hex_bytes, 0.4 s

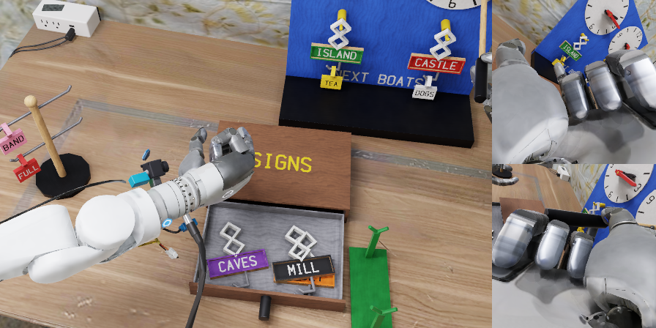R 342 571 614, -68 -14 72, 25 -97 4, 11, tips -38 -150 230, -39 -172 232, -15 -140 134, 6 -140 130, 26 -146 123. L -41 714 607, -5 0 100, 100 0 5, 50, tips -46 141 226, -46 203 228, -16 156 126, 5 157 121, 24 162 112. Camera 883, 0 80 60, 100 0 0

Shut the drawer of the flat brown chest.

7FE798810800800800FFF80080080080080080080080080080080080080080080080080080080080080072E800800800800800800800800800800800800800800800
